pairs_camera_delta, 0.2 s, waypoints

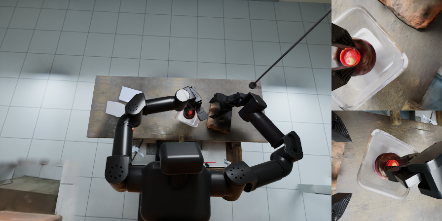R 283 -3 1265, -50 24 83, 5 -95 31, 90. L 158 4 1307, 0 32 95, -89 43 -14, 34. Camera 1312, 1 -32 -95

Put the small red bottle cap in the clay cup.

R: position x=+0 y=+0 z=+0 grip=+1 | L: position x=+0 y=+3 z=+5 rotation rx=-0.1 ry=-0.1 rz=+0.2 grip=-11
